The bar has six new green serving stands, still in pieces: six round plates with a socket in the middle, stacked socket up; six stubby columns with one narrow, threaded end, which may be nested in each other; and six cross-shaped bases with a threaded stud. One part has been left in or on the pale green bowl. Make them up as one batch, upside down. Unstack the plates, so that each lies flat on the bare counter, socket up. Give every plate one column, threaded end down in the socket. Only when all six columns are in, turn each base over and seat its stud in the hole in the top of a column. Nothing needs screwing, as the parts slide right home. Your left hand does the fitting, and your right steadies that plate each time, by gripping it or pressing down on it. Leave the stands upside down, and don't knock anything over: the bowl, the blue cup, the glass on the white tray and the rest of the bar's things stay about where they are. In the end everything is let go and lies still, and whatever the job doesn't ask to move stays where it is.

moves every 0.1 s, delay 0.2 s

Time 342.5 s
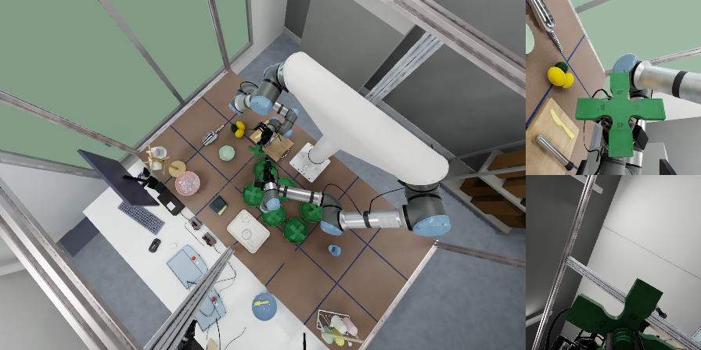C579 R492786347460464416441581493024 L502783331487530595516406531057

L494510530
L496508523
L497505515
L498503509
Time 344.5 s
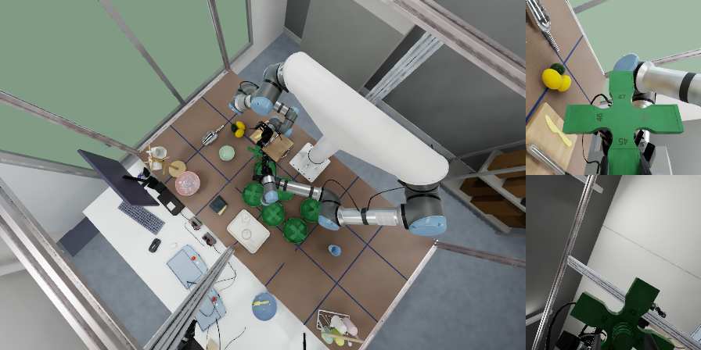C579 R493788351461463416441580493048 L499786338485530594518407533033

R502467497478465529460 L516560474462490522490
R499465486480457534460 L522570475453494522490
R498477480492449535460 L525572475445502519490
R497490477504446535490 L527573474440510515490
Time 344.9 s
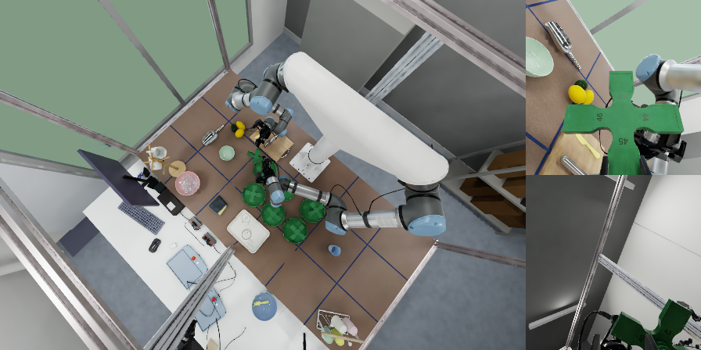C579 R495779353493440420430560462041 L501798332468549581529424558033

R495507476520447532466 L528570475438519510490
R492520476534449530482 L528568475437525505490
R489533476548455526492 L528563476439532500490
R486542478557462523491 L527558477442536495490
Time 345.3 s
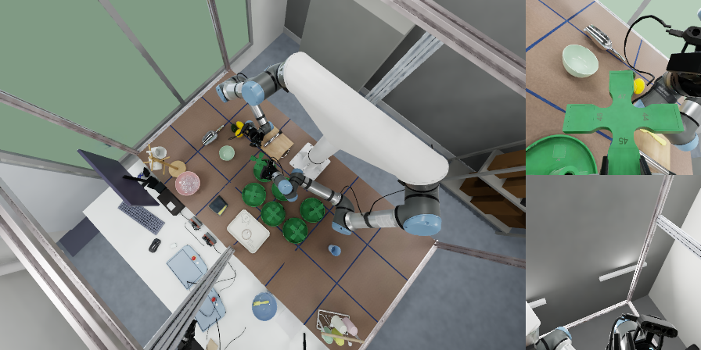C579 R495776347545451425439544435005 L506815327468579552543463583033

R484551479566472517500 L521554483454532494490
R483556481571481514500 L516553487465527493490
R484560483574490509500 L510546492478518495490
R484564484576497506500 L506539495487511497490
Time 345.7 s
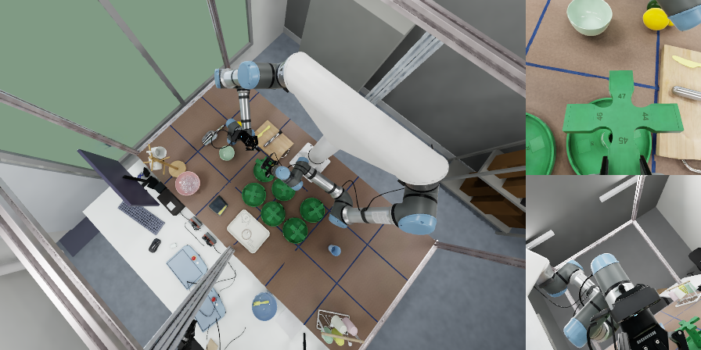C579 R493786342569494428446562443000 L511828323479595524562493578033

R485569486577505502500 L502529498494506498490
R487572487578512499500 L500520499497503499490
R488577487578519496500 L499512500
R489581488578525494500 L499507500
